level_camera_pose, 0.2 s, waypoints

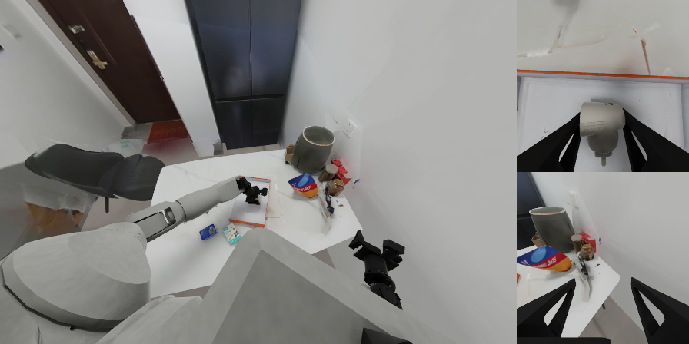R 444 595 111, 49 34 80, 86 -2 -51, 89. L 14 869 395, 50 87 -7, -12 -1 -99, 55. Base. Head 31 55. Camera 909, 1 82 58, 100 -2 0
R611649278549534580586498449089 L503717349550587493488499401055 B500500500 E500500

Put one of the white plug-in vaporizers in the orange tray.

L504720348550587493488499401049
